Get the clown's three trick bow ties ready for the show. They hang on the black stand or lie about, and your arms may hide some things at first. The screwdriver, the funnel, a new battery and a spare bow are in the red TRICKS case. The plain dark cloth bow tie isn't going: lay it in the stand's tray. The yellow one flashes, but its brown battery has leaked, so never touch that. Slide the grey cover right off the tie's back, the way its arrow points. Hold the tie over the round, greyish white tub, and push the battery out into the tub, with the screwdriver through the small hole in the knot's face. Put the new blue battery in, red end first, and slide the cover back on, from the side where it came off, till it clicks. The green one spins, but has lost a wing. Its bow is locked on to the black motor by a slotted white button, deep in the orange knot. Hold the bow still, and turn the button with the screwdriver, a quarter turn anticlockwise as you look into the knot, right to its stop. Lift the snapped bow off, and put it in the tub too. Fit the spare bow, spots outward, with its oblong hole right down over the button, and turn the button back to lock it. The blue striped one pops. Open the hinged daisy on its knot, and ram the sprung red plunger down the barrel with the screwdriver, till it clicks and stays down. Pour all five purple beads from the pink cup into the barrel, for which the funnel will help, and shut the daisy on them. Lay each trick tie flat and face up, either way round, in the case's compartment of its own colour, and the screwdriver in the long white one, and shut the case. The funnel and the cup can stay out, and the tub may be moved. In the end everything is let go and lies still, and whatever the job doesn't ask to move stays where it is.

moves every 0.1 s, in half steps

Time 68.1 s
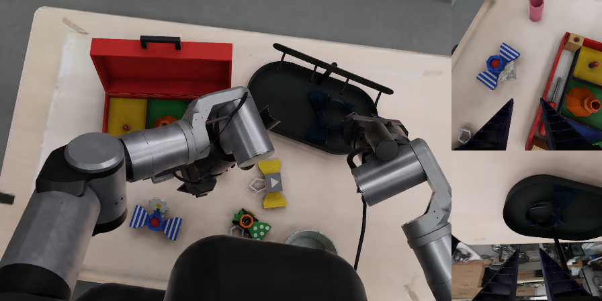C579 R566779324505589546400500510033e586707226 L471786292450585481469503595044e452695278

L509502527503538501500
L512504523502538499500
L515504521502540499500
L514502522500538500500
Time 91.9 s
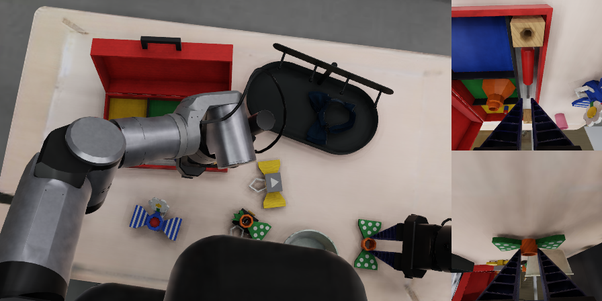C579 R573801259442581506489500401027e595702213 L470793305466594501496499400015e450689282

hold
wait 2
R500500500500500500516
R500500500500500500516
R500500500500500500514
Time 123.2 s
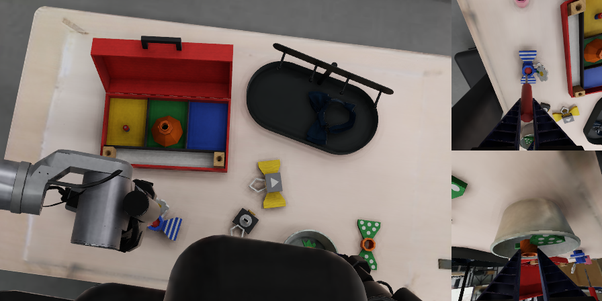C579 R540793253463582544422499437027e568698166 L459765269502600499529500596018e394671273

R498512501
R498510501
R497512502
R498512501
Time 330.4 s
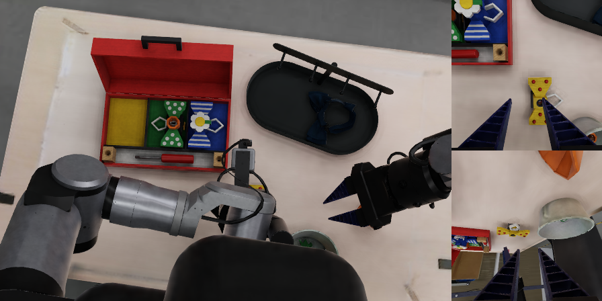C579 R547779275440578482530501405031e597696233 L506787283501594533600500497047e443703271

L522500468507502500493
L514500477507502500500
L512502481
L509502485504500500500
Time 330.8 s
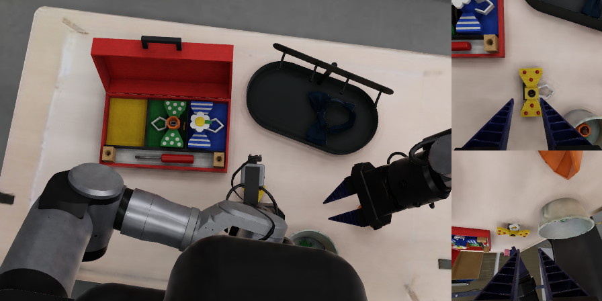C579 R547779275440578482530501405031e597696233 L510787278501593537600500496043e447705268

L507500489
L504502488
L506500491503500501500
L505500492
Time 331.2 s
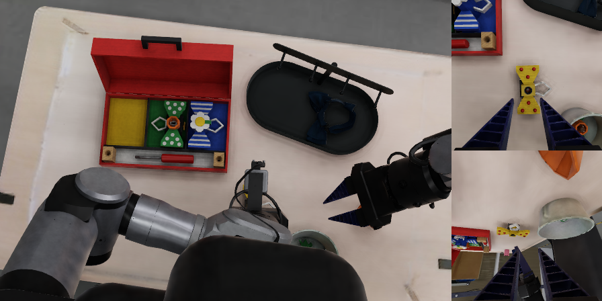C579 R547779275440578482530501405031e597696233 L511787276501592539600500497043e449706267

L505502490503500501500
L503502493
L500502496
Le502494508
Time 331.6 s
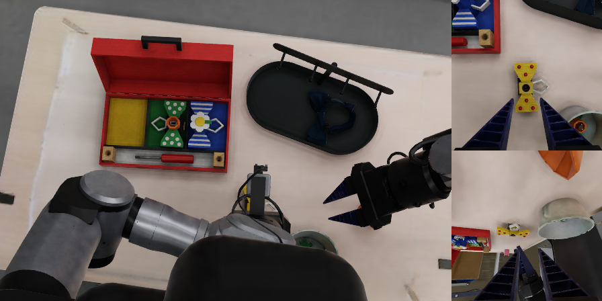C579 R547779275440578482530501405031e597696233 L512787275501592539600500497043e451706266

Le502494508
hold
hold
hold
L500518507502500499500
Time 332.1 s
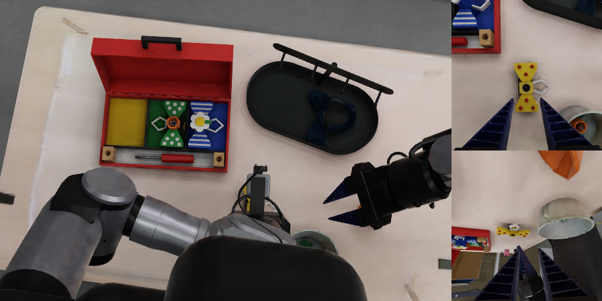C579 R547779275440578482530501405031e597696233 L512788275502592540600500497043e451706267

L498532513
L496526512
L500522507
L501522506502500499500
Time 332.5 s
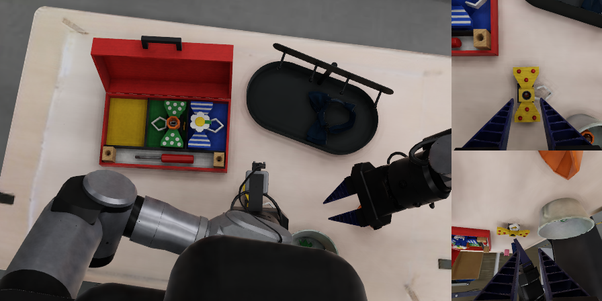C579 R547779275440578482530501405031e597696233 L512793278502591540600499497043e451706266

L499522505
L499514503
L500510500
L502512499
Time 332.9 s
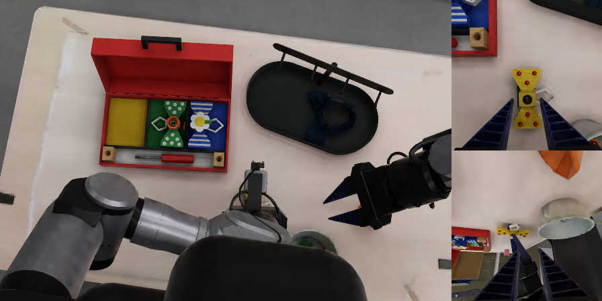C579 R547779275440578482530501405031e597696233 L512796278502591541600499497043e451707265

L500512500
L501510502
L501510502
L502510499
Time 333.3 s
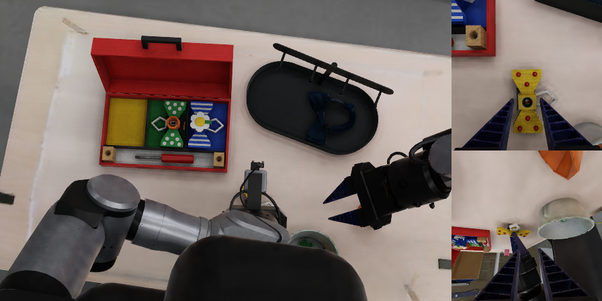C579 R547779275440578482530501405031e597696233 L512798279502591541600499497043e452707264

L502506499
hold
L502500499500500500460
L502500499500500500460
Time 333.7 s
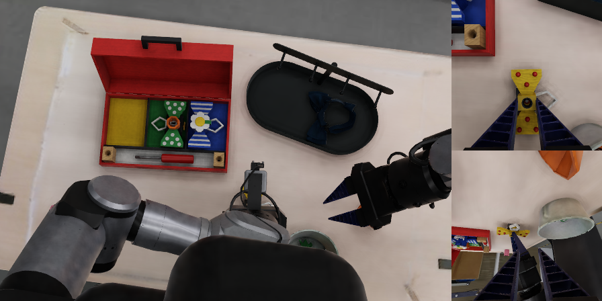C579 R547779275440578482530501405031e597696233 L512798279502591541600500497028e452707264

L502500499500500500472
L499500498500500500474
L499500498500500500474
L500500500500500500474
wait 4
L494462501
L488424507
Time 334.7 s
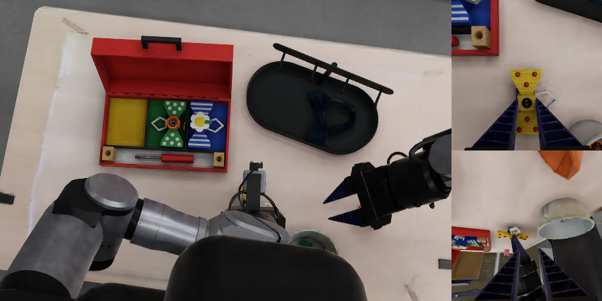C579 R547779275440578482530501405031e597696233 L510794279501591541600500497028e450706266

L473432526
L457460533
L446478535
L451478535
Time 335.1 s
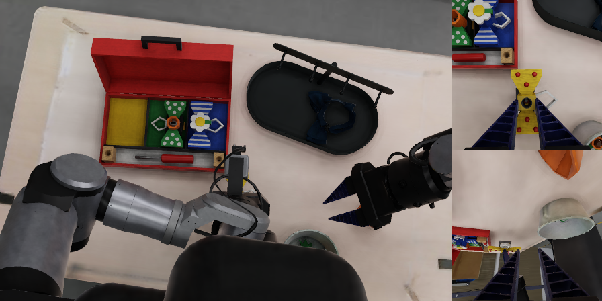C579 R547779275440578482530501405031e597696233 L501786285501591541600500497028e440702272

L447478537e439486511
L445480541e436486506
L445484536
L443484537
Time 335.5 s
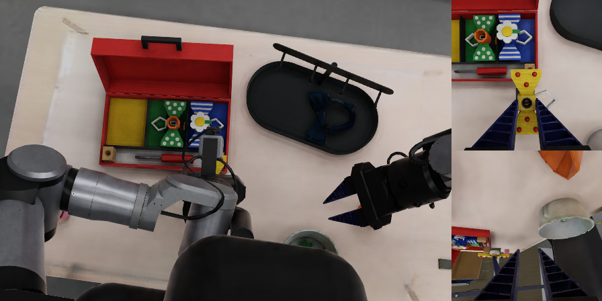C579 R547779275440578482530501405031e597696233 L489782293501591541600500497028e427698274

L445486536500502500490
L446488538
L443490542
L443492542
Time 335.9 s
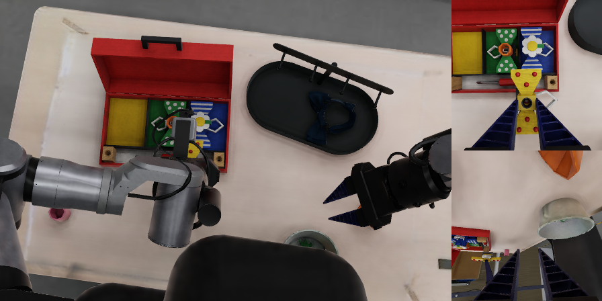C579 R547779275440578482530501405031e597696233 L477781300502591541600500496028e416693275

L445496541e449480489
L442500540e450482484
L442504535
L440506539
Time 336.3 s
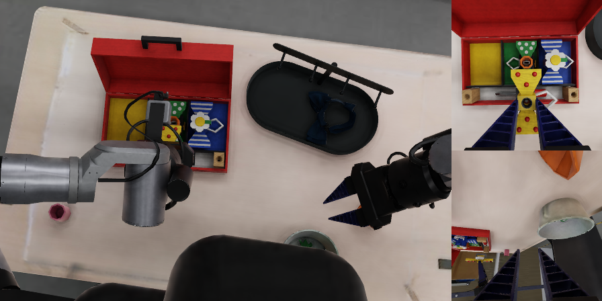C579 R547779275440578482530501405031e597696233 L466781308502591541600500495028e406688273

L441508541
L438510540
L440514539502500499490
L438516540
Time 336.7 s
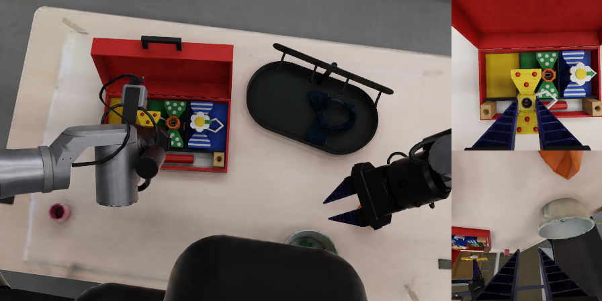C579 R547779275440578482530501405031e597696233 L455784316503591541600499495028e400684272

L440514537
L464508525
L470506520e491502489
L472506519e491502489
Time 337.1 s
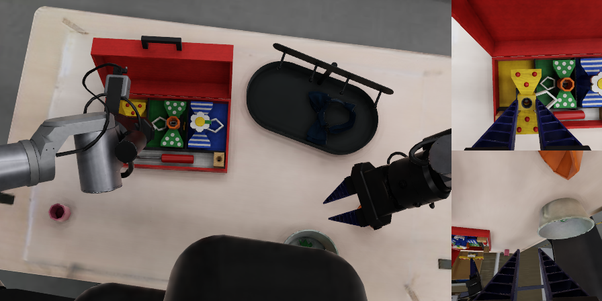C579 R547779275440578482530501405031e597696233 L447786321503591541600499494028e397682270

L468506520
L475506517
L481504514
L483502510
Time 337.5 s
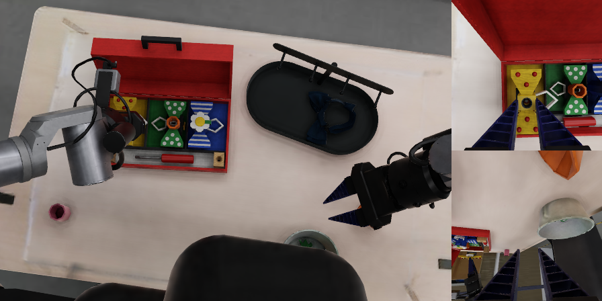C579 R547779275440578482530501405031e597696233 L443787324503591541600499495028e396681270

L486502508
L488502507
L488502507
L488502507
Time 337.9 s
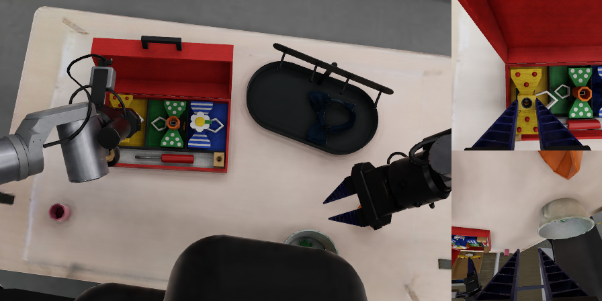C579 R547779275440578482530501405031e597696233 L441787325503591541600499495028e396681269

L490502506
L491500505
L495500503
hold
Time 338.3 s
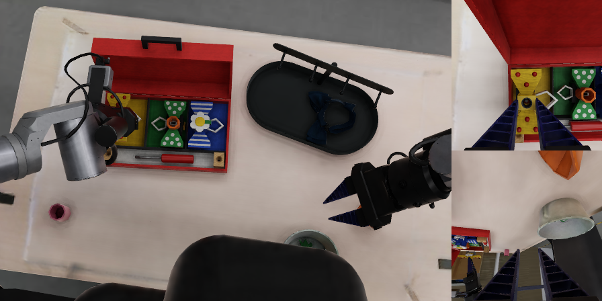C579 R547779275440578482530501405031e597696233 L439788326503591541600499495028e396681269

hold
hold
L499502503
L499506503
L499510503
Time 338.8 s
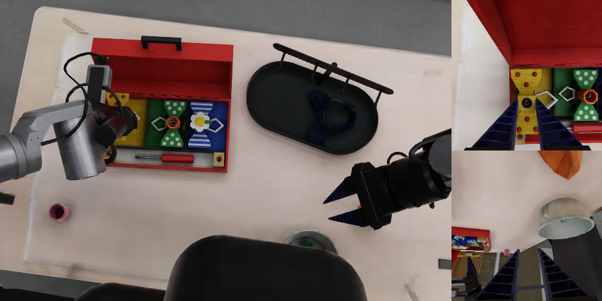C579 R547779275440578482530501405031e597696233 L439788326502591541600499496028e396681269

L500512500497500499490
L498512501
L499510503
L503510501
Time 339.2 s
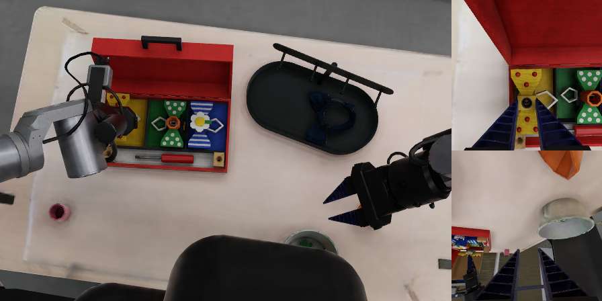C579 R547779275440578482530501405031e597696233 L439791326503591540600499496028e397682270

L502512499
L502512499
L501510497
L501510497
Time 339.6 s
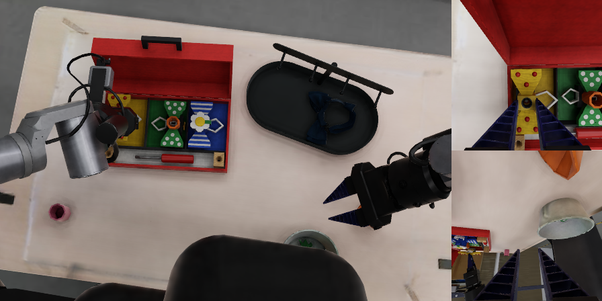C579 R547779275440578482530501405031e597696233 L439793327503591540600499496028e398683270

L501512497
L499512498
L500510500
L500510500
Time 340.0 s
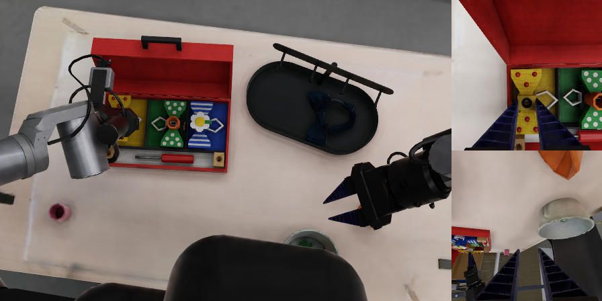C579 R547779275440578482530501405031e597696233 L439794327503591540600499496028e399685270

L501512497
L501514497
L501512497
L499506498
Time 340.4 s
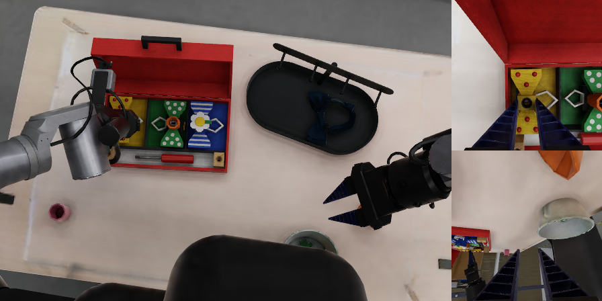C579 R547779275440578482530501405031e597696233 L439796326503591540600499496028e400686270

hold
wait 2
L500500500500500500514
L500500500500500500509
L500500500500500500507
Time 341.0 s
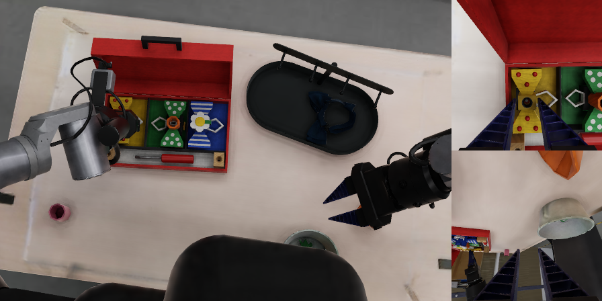C579 R547779275440578482530501405031e597696233 L439797326503591540600499496036e399685269

hold
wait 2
L504458495
L506416491
L528400516503502498540
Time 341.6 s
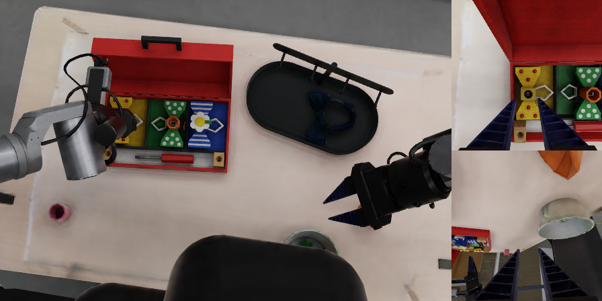C579 R547779275440578482530501405031e597696233 L439787325502592540600500496043e396680270

L550408532506502499540
L558410544508502498540
L554412547508500498528e514484522
L554412549507500500516e519488524
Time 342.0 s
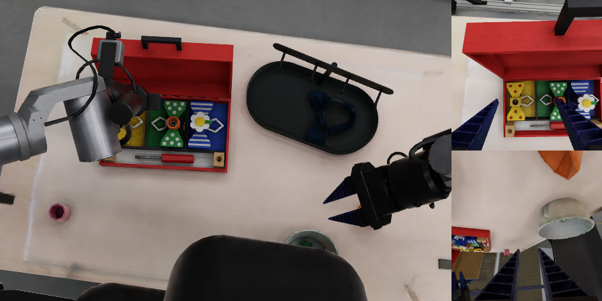C579 R547779275440578482530501405031e597696233 L448769334502590544600500496093e398675275

L560414545506500499505
L560412548508502498500
L555412548509502499500
L557412547507500500500
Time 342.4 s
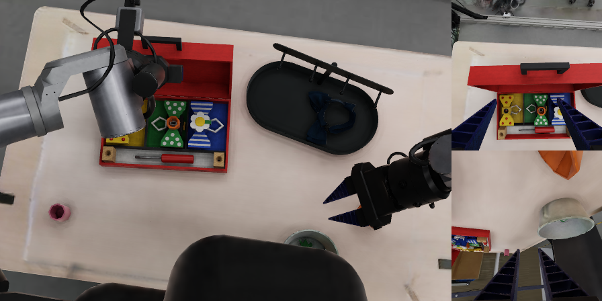C579 R547779275440578482530501405031e597696233 L459752343502588548600500495096e403671280

L559412546506500499500
L535446530
L512480512e507504503
Le500510496
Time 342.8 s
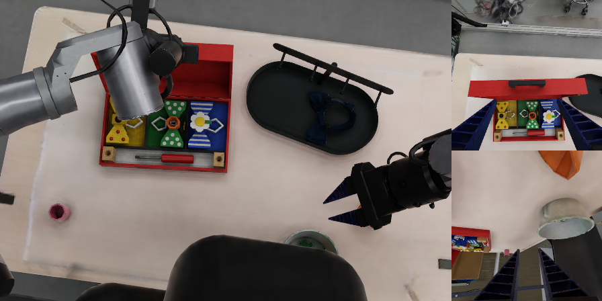C579 R547779275440578482530501405031e597696233 L465743347502586550600500495096e408669284

hold
hold
hold
L501520513
L501538525
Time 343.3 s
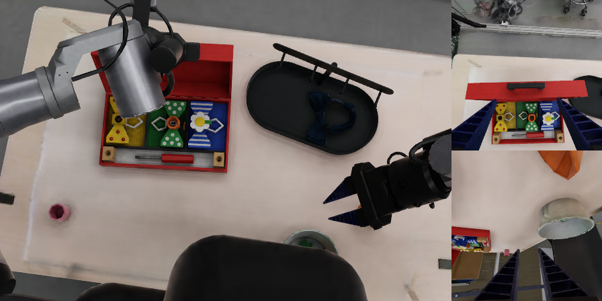C579 R547779275440578482530501405031e597696233 L466745349503586551600500495096e409670284

L499536522
L496530516
L499526514
L498526513
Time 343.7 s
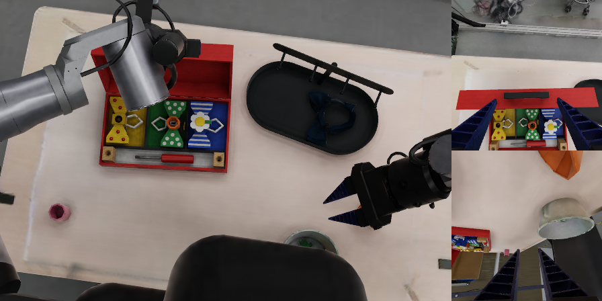C579 R547779275440578482530501405031e597696233 L466751353503586550600500495096e411673285

L500516507
L499514505
L500514504
L499514505
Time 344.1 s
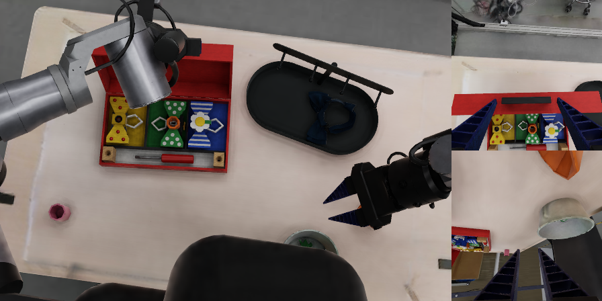C579 R547779275440578482530501405031e597696233 L466754355503586550600500495096e413675285

L499510505
L500510504
L500512504
L500512504
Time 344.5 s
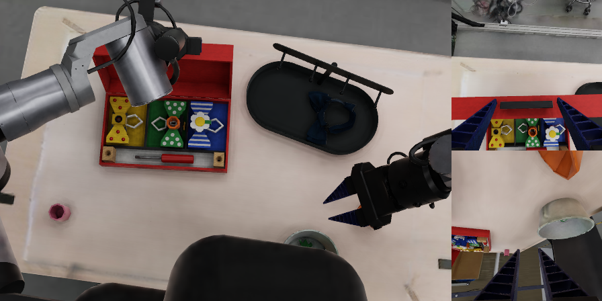C579 R547779275440578482530501405031e597696233 L466756356503586550600500495096e414675285

L498506501
hold
L499502498498500501495
L500502500498500501495
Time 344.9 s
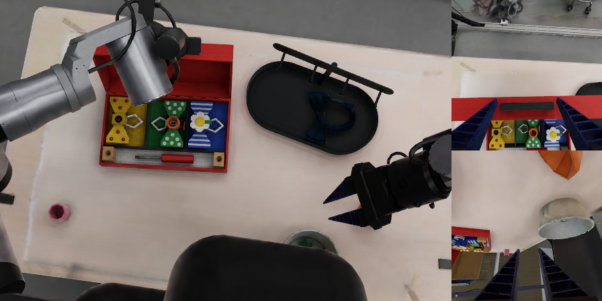C579 R547779275440578482530501405031e597696233 L466756356502587550600500495093e414676285

L500500500500500500490
L502500499500500500490
L502500499500500500490
L500500500500500500490
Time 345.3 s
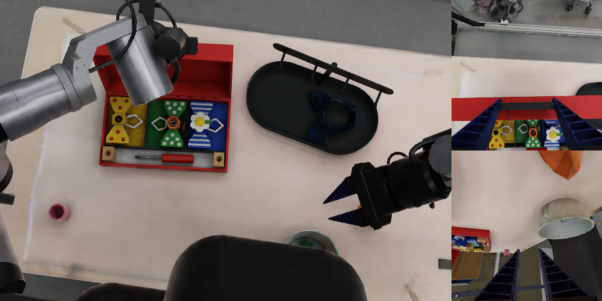C579 R547779275440578482530501405031e597696233 L466756356502587550600500495079e415676285

L500500500500500500490
L500500500500500500490
L500500500500500500490
L500500500500500500495
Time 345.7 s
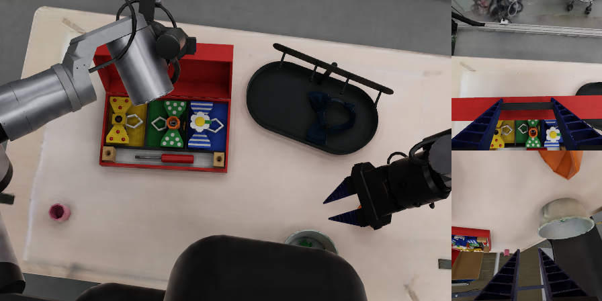C579 R547779275440578482530501405031e597696233 L466756356502587550600500495076e415676285

L500500500500500500495
L499500498500500500495
L500500500500500500505
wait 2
L499494479
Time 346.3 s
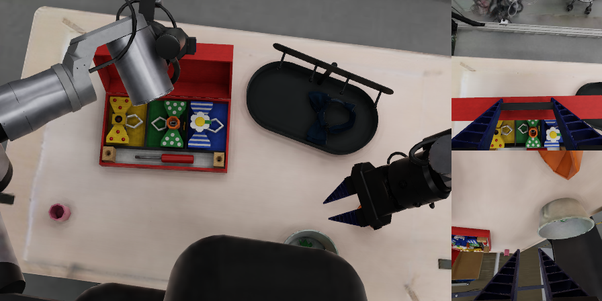C579 R547779275440578482530501405031e597696233 L466756355502587550600500496076e414676285

L498490462
L498488443503502501500
L498490431
L499496449
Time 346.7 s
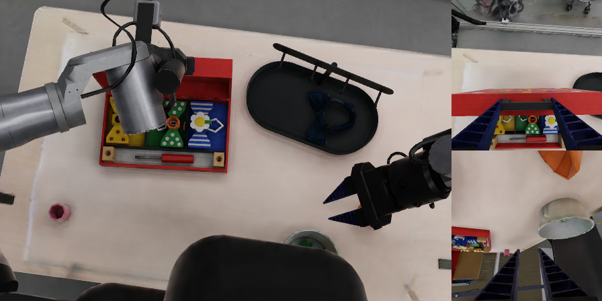C579 R547779275440578482530501405031e597696233 L465754345502586551600500496076e408675282

L499502449
L497504434502502499500
L497506434e474518473
L497514434e482526474
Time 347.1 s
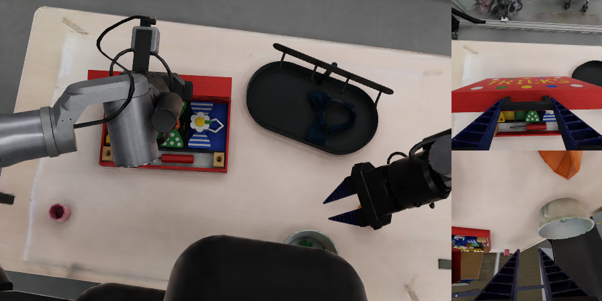C579 R547779275440578482530501405031e597696233 L465754334503585553600500495076e403677278

L497520429500500500500
L498520436
L497528434500500500500
L496534432
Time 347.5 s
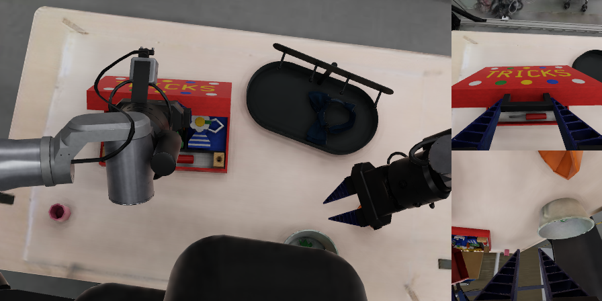C579 R547779275440578482530501405031e597696233 L464757324503583555600500495076e401681274

L497534434
L497540438
L496546439500500500500
L497546441e496538463
